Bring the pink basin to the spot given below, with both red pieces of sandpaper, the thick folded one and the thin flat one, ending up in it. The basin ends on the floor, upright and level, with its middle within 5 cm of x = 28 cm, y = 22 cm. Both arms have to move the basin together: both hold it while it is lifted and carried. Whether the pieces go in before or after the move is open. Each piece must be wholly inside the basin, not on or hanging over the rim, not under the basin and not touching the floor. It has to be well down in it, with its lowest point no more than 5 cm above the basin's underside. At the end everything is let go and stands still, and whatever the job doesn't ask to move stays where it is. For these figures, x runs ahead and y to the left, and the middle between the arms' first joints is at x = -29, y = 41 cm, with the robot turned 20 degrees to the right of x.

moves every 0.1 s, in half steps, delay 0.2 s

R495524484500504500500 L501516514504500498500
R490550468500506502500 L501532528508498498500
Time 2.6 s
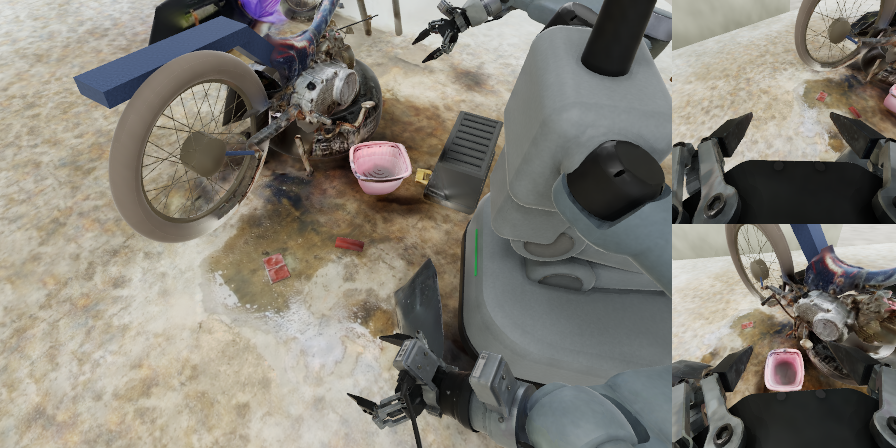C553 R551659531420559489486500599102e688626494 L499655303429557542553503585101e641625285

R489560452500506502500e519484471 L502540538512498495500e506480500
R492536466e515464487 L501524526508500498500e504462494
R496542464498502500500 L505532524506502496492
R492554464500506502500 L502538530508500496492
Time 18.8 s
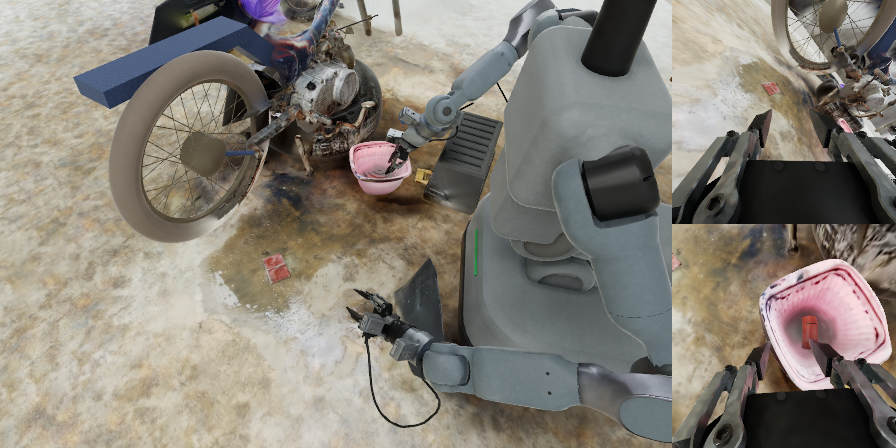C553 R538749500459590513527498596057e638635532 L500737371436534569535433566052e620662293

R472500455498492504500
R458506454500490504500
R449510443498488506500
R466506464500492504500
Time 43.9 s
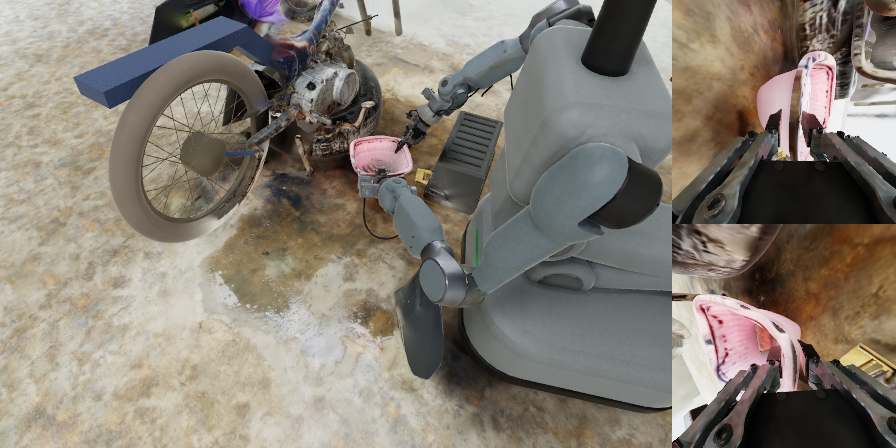C553 R552761533450585485582552523021e652632528 L527755498490558581501419559024e557686353

R489494437 L497500440498498500483
R483494435 L491502440498498498485
R476494429498496500490 L485502435498498498485
R477492437 L485502443498498500486
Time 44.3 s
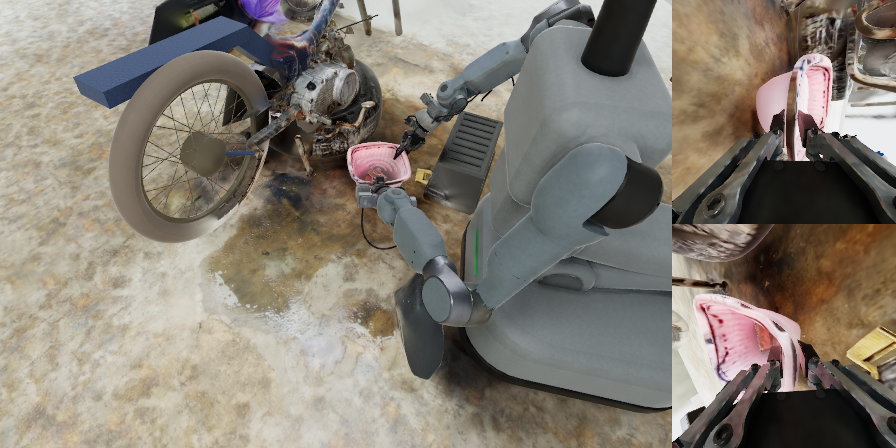C553 R550760523451586485582551524020e652632527 L524753487489557581500418558016e557685342

R465492444498494502490 L475502449
R455492440 L465502446498496500490
R453492442e495544482 L463502448
R449490447498496502490e491548480 L459500452
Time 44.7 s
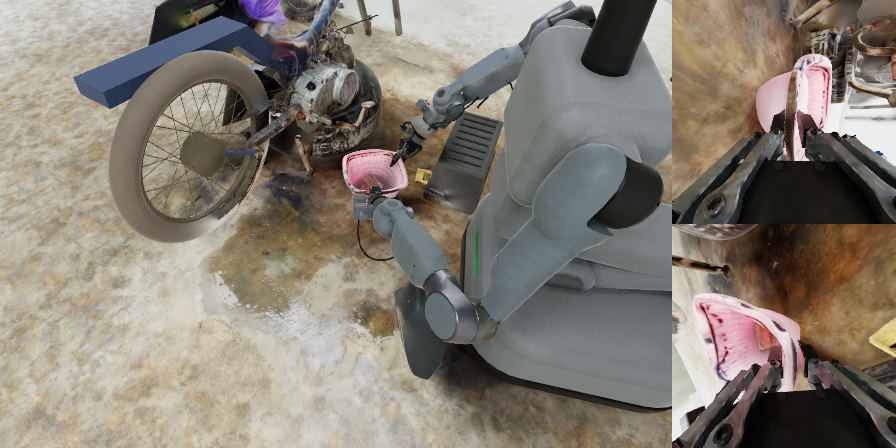C553 R544759512451586484582551526020e652637526 L519752476488558581499418558015e556683333

R443492445498494502490 L455502450498498498490
R439490447500494502490 L451500452
R437488447 L449500453498496500490
R437490445500494502490 L449502451
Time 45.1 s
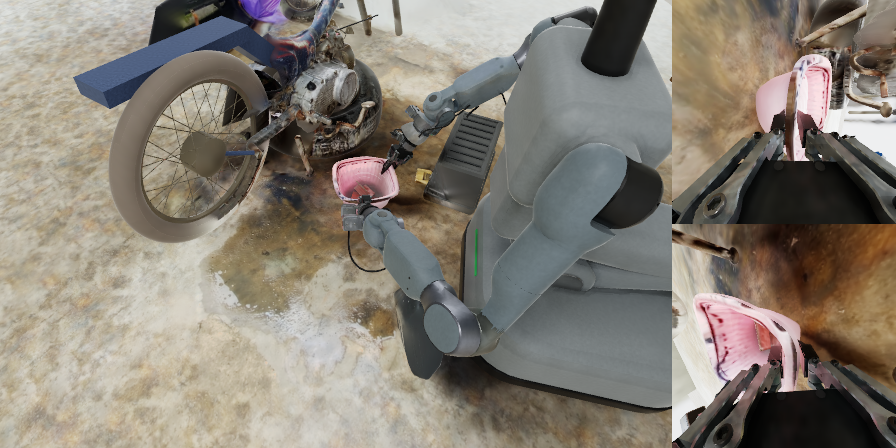C553 R536759504452586483582551527019e650645523 L511752468487558581497419558015e555681327

R439490447498494502490 L451502450
R439488447498494504490 L449502451498498500490e499492482
R437490445498494504490 L449502451498496500490e503494482
R441492447e464552470 L453506450
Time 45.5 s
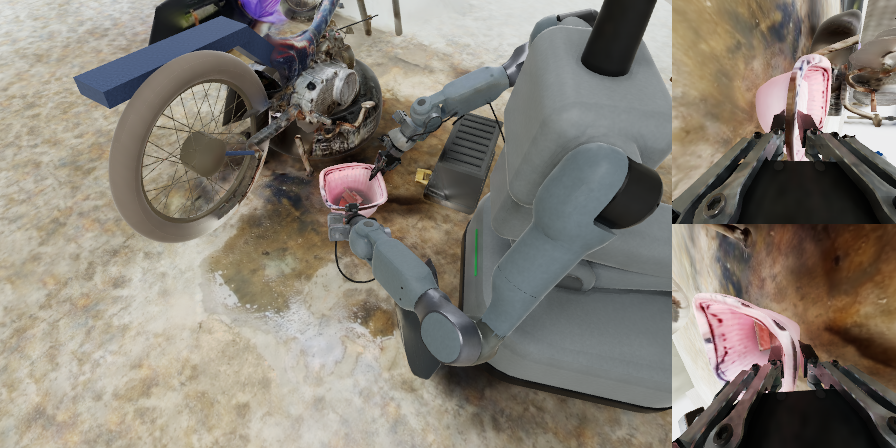C553 R524758494452586482581551529019e643655519 L500750457485558580497419558015e552678321

R441492445e460552468 L453506450498496498490
R439490445500496502490 L449506449
R437488447500494502490 L449504451498496500490
R439490445498494502490 L449506451
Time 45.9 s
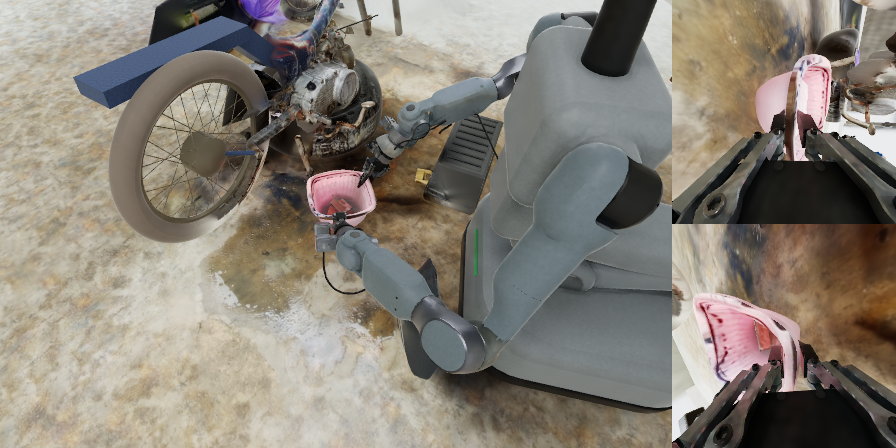C553 R513757486452586481580551530018e636665514 L490749448483558580495419558015e551676318

R439494443498494502490 L449510449498496498490
R439494443498494502490 L449510449
R439496445500494502490e448538461 L449510449
R437496443500494502490e446538457 L449512447498496500490
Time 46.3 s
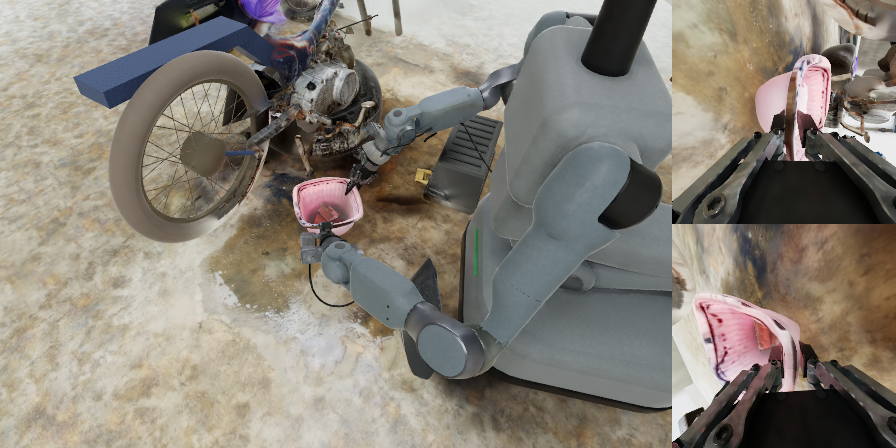C553 R502757477453586480580551532018e626672509 L479749439481558579494419558015e548673315

R441498445 L451514448
R441498445498494502490 L451516450498496498490e472476491
R437500443498494502490 L449516449e468472494
R439500443498494502490 L449516449498498500490
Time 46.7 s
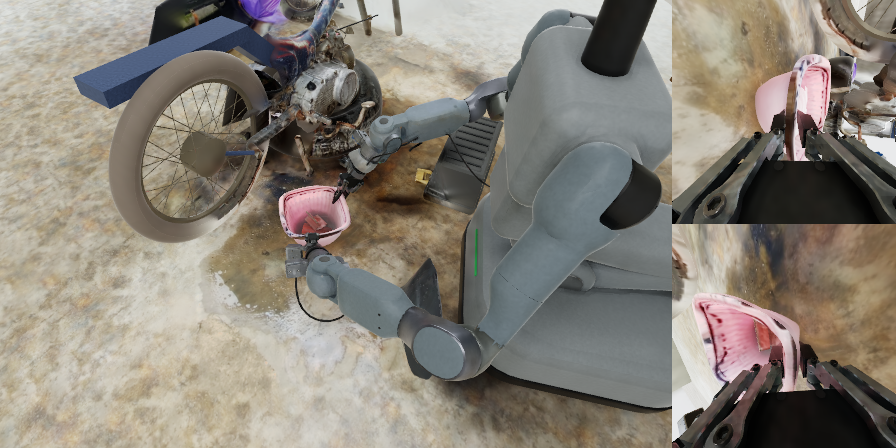C553 R492758469453586480579551534017e617678502 L470750431480558579493418557015e546671314

R441500443500494502490 L451518446498496500490
R441502443500494502490 L451520446
R443500445498494502490 L453518448496496498490e470478506
R447506451e450512457 L458524454e468478510
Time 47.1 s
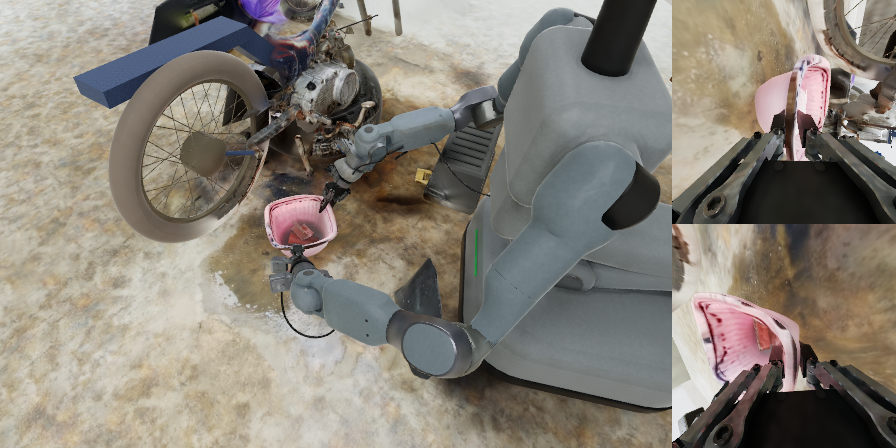C553 R480760459454586478578551536017e604681495 L458751421478557579492418557015e540666314

R449510453e452510456 L462530458
R468518464 L476538469
R481522479 L489542483
R491516484 L499538490
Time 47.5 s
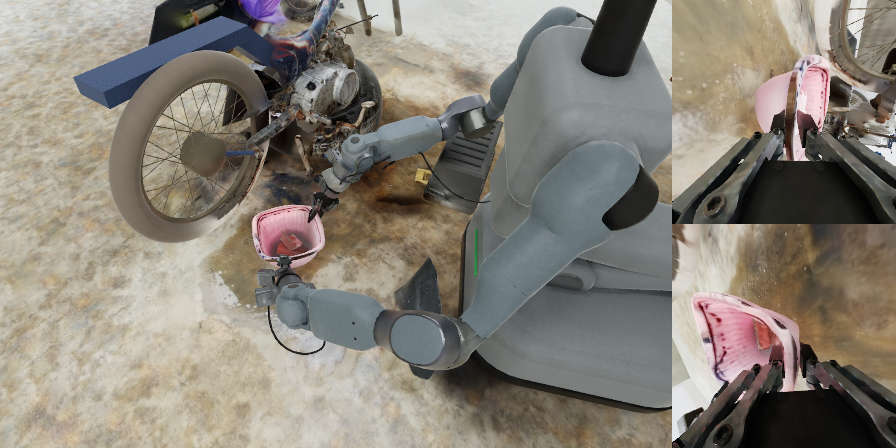C553 R471762452454586477578551536017e595683489 L451754414477557578491418557015e535663316

R493508484 L501528488e486492509
R491500484 L501520490e484486503
R491498484 L503520490
R495498484500496502536 L505518490496500498538
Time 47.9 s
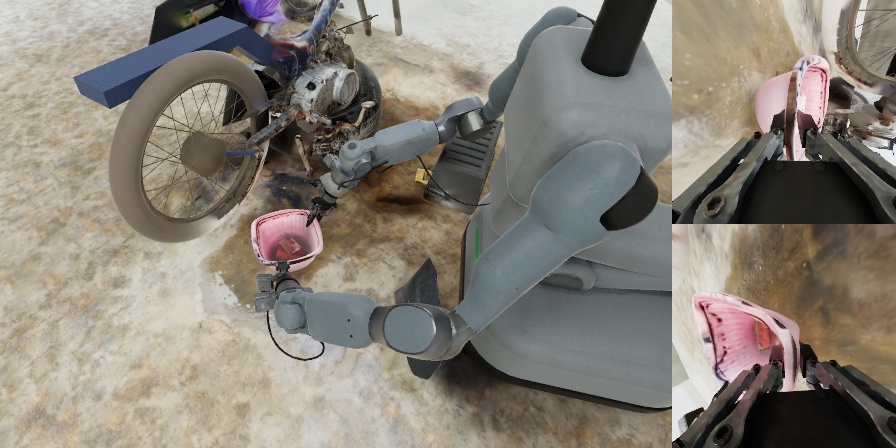C553 R470767452454586477578551536017e593684487 L449759413477557579491418557015e533664320

R495498484500496502536 L507518490496500498538
R501500486500496500529 L509518489496500498531
R507508490502496498510 L509520487494500496513
R510508491 L509522485494500496500
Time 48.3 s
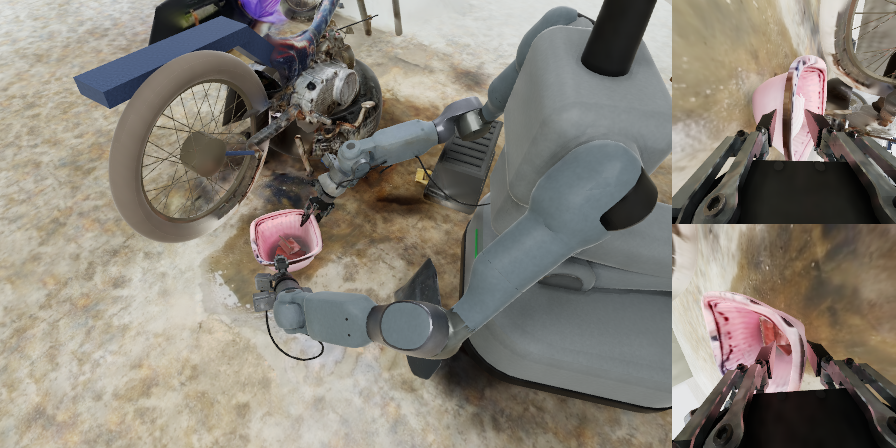C553 R468766451452585476577553536045e592684487 L448758413476556579491417556044e532662320

R508506494 L507516488
R504504496 L505512490
R504502498 L504510494
R514482503 L509490474
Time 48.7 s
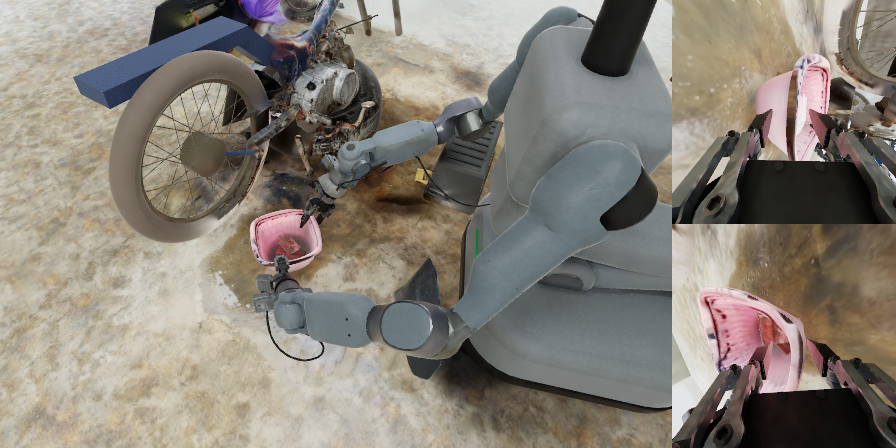C553 R468766450453585476577553537051e592684486 L449759413476557578491418557052e532663320

R525462511 L514472453
R527452515 L513454447
R527452513 L516446459
R534454498 L517434471e509454435
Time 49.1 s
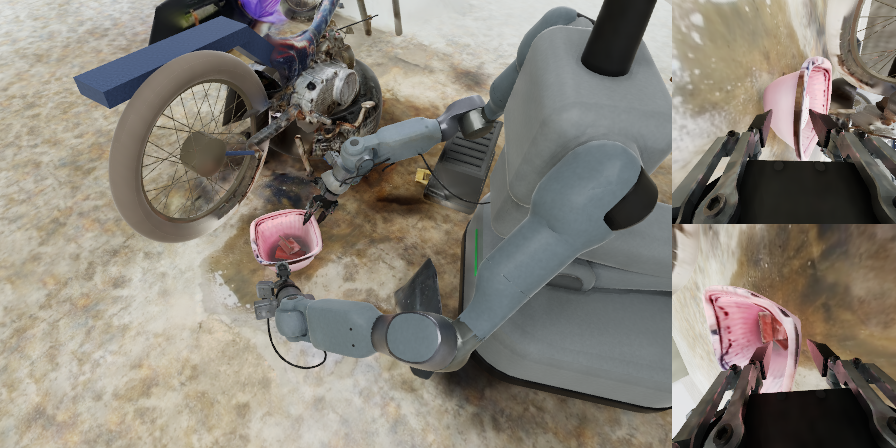C553 R472762451454586476577552538051e596683489 L450757405476559577490420558052e534660313

R543454488 L515426473e507446438
R529472484 L509452487
R510490493 L504480504
L504496508
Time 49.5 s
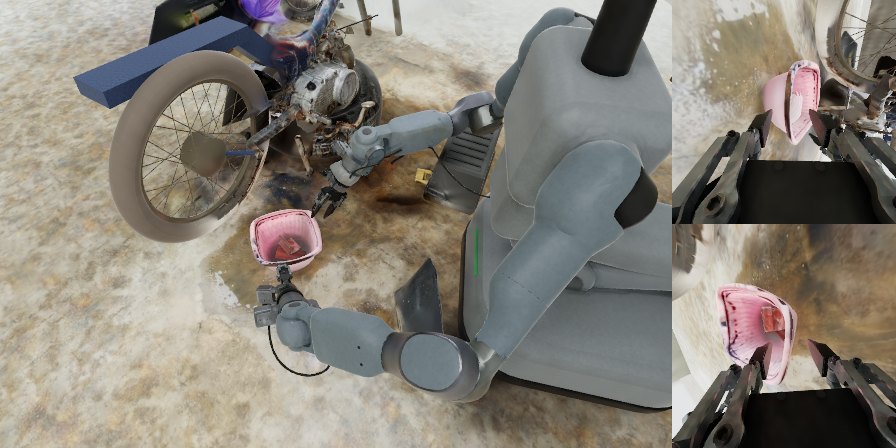C553 R478753451454585476576552538051e602683492 L453746397476559577489419558052e536652301

L502498504
L502498504
hold
hold
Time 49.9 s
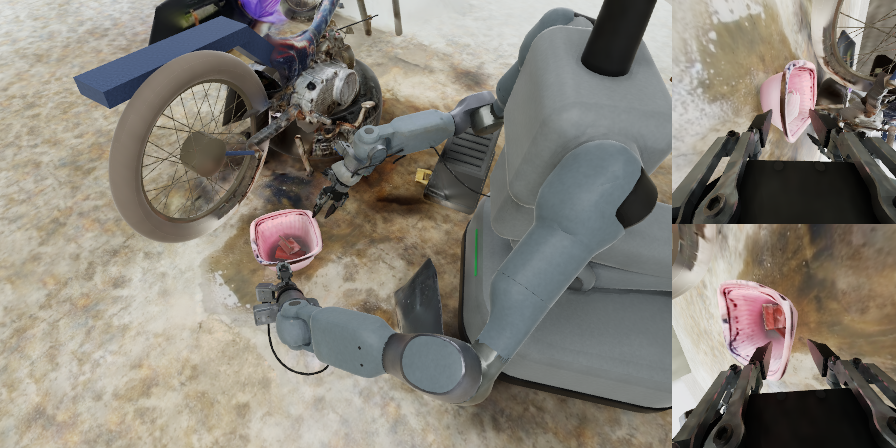C553 R479753450453585476576552538051e603683492 L453744397477558578490419558052e536651300

hold
hold
hold
hold
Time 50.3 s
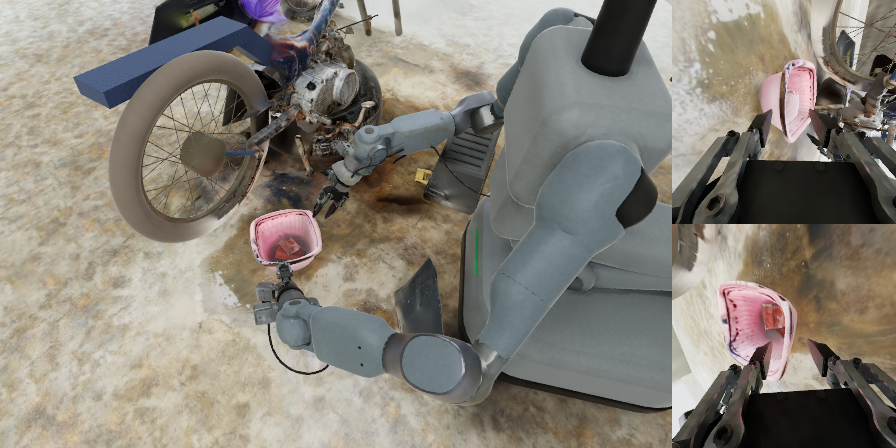C553 R479753450453585476576552538051e603683492 L453744398477558578490419558052e536651300

hold
hold
hold
hold
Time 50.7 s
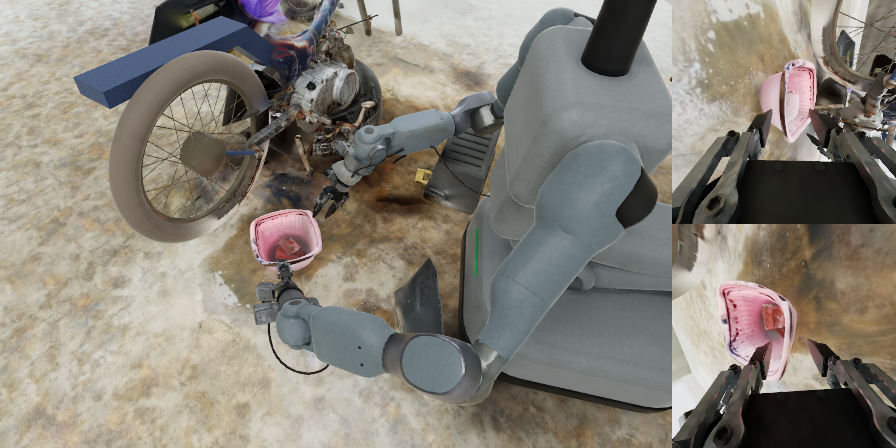C553 R479753450454585476576552538051e603683492 L453744398477558578490419558052e537651300

hold
hold
hold
hold
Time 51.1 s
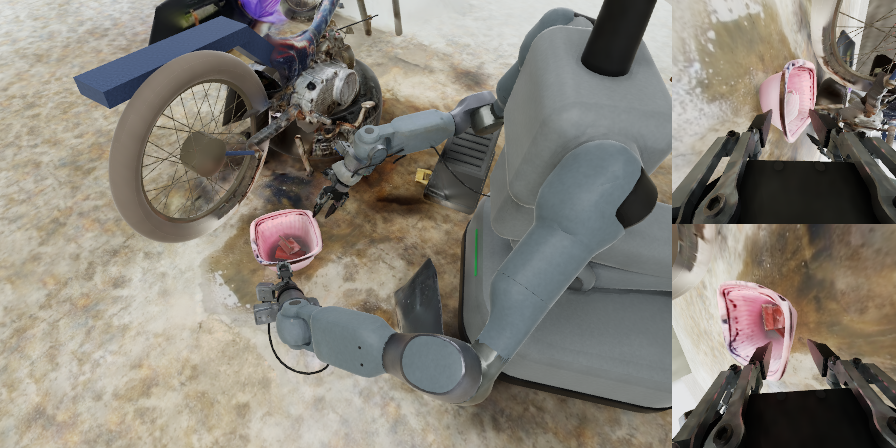C553 R479753450454585476576552538051e603683492 L453744398477558578490419558052e537651300

done
